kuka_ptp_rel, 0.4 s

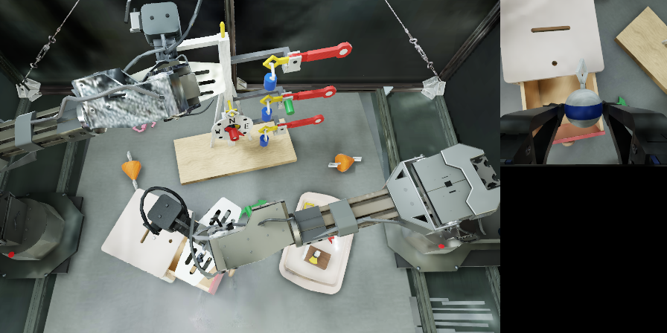R joints 13 24 -18 158 -73 -131, -44 52 152, 30 26 -92, 84 -54 12, 43. L joints 6 13 -30 44 106 -84, 179 88 336, 66 14 -74, -21 98 1, 20. Camera -196 -27 821, 42 -2 -91, -2 -100 1

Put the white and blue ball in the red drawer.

R: PTP_REL {A1 -0.72, A2 0.48, A3 -0.37, A4 10.06, A5 -0.81, A6 -8.52}
R: GRIP(29.9)
L: PTP_REL {A1 0.00, A2 0.00, A3 0.00, A4 0.00, A5 -0.01, A6 -0.05}
L: GRIP(9.7)
